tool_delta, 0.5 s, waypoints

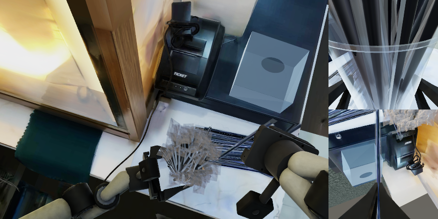R 166 662 169, -14 81 57, -89 -35 28, 2. L 52 933 160, 98 8 20, 20 0 -98, 75. Camera 984, 0 95 31, 100 0 0

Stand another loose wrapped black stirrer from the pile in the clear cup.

R549518535492488469498 L500500500500500500493
